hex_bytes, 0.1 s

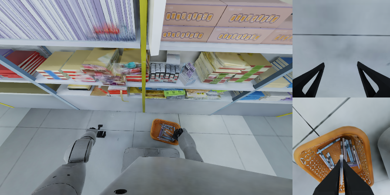R 330 1037 143, -1 100 1, -59 0 -81, 7. L -513 1103 156, 0 100 0, 100 0 -1, 89. Base. Camera 1153, 1 85 53, 100 -1 0

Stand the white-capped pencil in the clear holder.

7F37CA7A184F7D27D3F9480080080080080080002C800800800
